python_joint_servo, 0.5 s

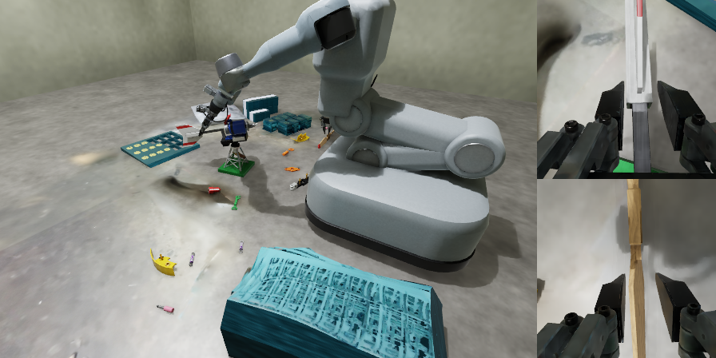R joints -48 12 -42 91 167 25 35, 205 -549 67, 0 -25 -97, -100 0 0, 25. L joints 0 -77 59 -58 -122 1 -66, 671 92 200, 50 24 -83, 43 -90 1, 26. Camera -277 1069 770, 41 -73 -54, -87 -49 1
right.servo_j([-0.833, 0.216, -0.725, 1.585, 2.906, 0.439, 0.615])
right.gripper.move(0.025)
left.servo_j([0.003, -1.341, 1.035, -1.016, -2.129, 0.022, -1.145])
left.gripper.move(0.026)

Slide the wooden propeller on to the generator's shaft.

right.servo_j([-0.939, 0.295, -0.599, 1.454, 2.872, 0.365, 0.611])
